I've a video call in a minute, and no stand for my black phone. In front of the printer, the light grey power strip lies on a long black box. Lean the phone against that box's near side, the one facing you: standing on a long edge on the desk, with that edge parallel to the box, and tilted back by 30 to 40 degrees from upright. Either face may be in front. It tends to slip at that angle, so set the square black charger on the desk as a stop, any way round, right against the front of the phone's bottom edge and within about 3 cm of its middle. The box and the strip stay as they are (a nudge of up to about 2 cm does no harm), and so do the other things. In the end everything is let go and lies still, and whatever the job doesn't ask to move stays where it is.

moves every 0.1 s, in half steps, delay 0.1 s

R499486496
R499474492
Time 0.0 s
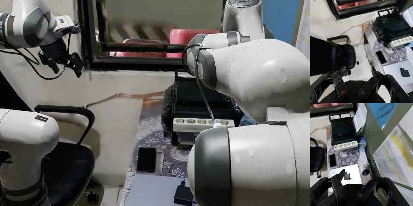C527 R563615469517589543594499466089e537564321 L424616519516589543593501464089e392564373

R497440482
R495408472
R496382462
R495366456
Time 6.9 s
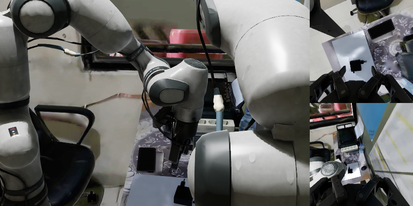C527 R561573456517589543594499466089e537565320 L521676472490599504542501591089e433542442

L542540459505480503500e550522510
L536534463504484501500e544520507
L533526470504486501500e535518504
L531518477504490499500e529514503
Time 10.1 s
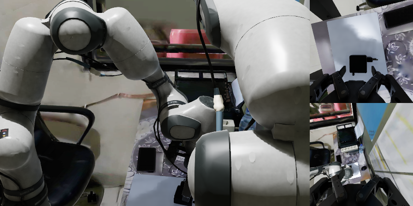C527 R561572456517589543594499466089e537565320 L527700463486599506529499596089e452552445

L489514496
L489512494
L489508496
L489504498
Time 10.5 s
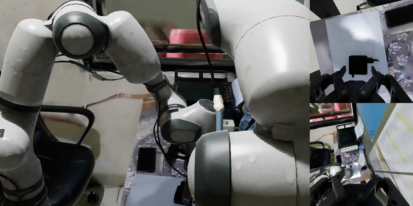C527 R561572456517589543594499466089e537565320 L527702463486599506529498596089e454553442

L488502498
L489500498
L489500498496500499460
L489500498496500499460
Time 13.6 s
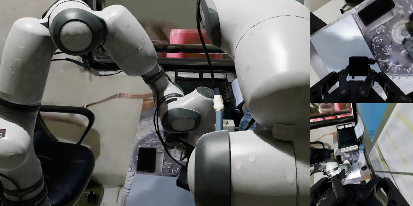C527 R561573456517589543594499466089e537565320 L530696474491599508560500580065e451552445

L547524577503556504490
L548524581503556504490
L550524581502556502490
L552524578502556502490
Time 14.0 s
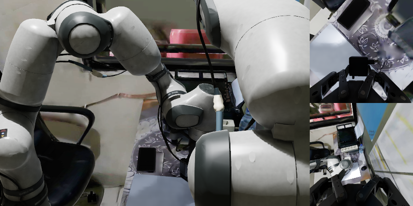C527 R561573456517589543594499466089e537565320 L534697484492599510579500561065e454554448

L551524577502556502490
L553524576502558500490
L555524576502558500490
L553524574502556500490
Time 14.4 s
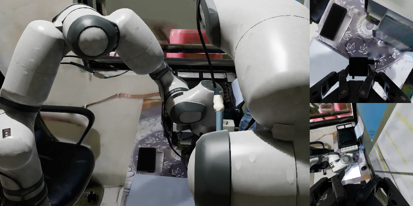C527 R561573456517589543594499466089e537565320 L539697494495599512593501537065e456557452

L550524569502550500490
L546524557502540500490
L543524550502534498490
L538524542502530498490
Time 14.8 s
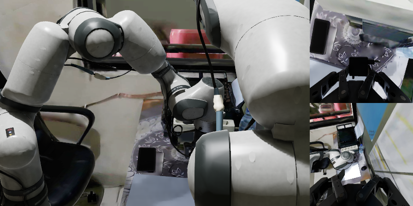C527 R561573456517589543594499466089e537565320 L543698502497599513599501515065e458560457

L535522537502526498490
L532522535502524500490
L530520532502520500490
L527520526502516500490
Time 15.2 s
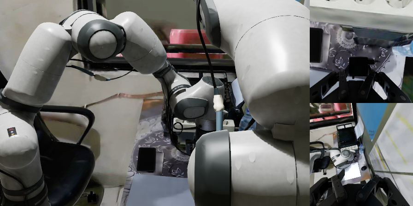C527 R561573456517589543594499466089e537565320 L545698506499599513600501504065e459562459

L527520526500514498490
L525520526500516498490
L525520526500514498490
L522520523502510500490
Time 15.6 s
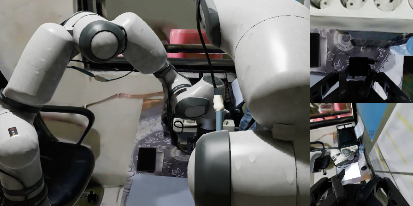C527 R561573456517589543594499466089e537565320 L546699507500599513600500497065e459563461

L521520517502506500490
L518520513
L518518511
L516518513
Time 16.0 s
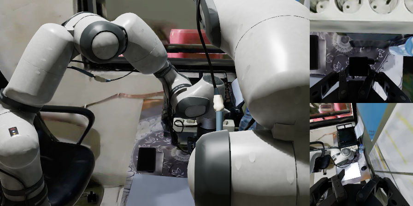C527 R561573456517589543594499466089e537565320 L547699508500599513600500495065e459564461

L514516512
L510514511
L507508505
L502502502
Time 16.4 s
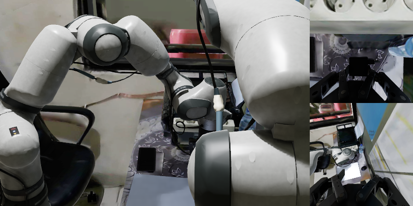C527 R561573456517589543594499466089e537565320 L549701510500599514600501494065e460566463

hold
L500494498
L498494498
L498496498
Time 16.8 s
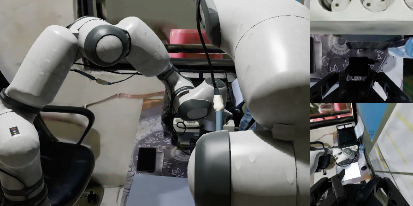C527 R561573456517589543594499466089e537565320 L549702510501599514600500494065e461567463

L496496499
L496496499
L496496499
L496496499
L496496499
L496500503
L497506507
L498512511
L498518514
L501522516
L502524514
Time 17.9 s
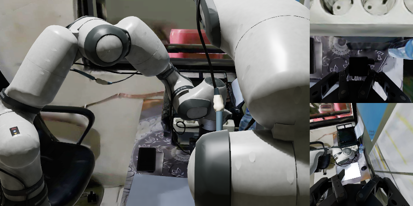C527 R561573456517589543594499466089e537565320 L549702511501599514600500494065e461567464

L504528513
L506532513
L508530511
L508526511
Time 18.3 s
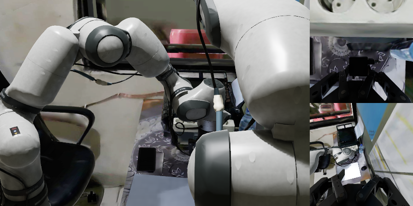C527 R561573456517589543594499466089e537565320 L548704512500599514600500495065e461567464

L510524511
L510518511
L510516512
L510514512
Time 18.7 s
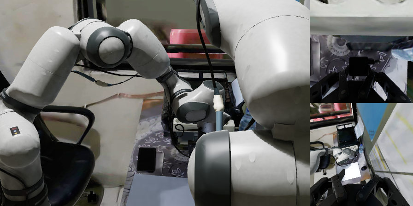C527 R561573456517589543594499466089e537565320 L548705512501599514600500495064e462568465

L508514511
L508514511
L508514511
L508514509
L507510507
L505506503
hold
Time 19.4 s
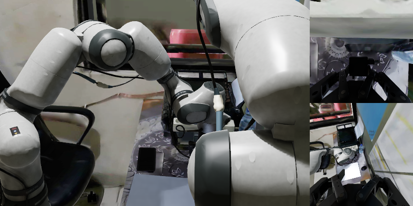C527 R561573456517589543594499466089e537565320 L549707513501599514600500495064e463570466

hold
L500496498
L497498496
L497498496
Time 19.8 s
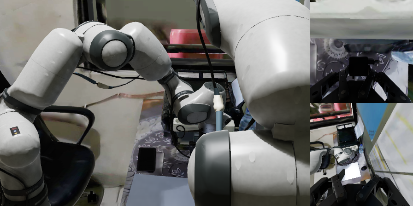C527 R561573456517589543594499466089e537565320 L550707514501599514600500494064e463571466

L497498496
L497498496
L498498498
L498498498
L496498499
L496496499500498500519
L498496498500498500519
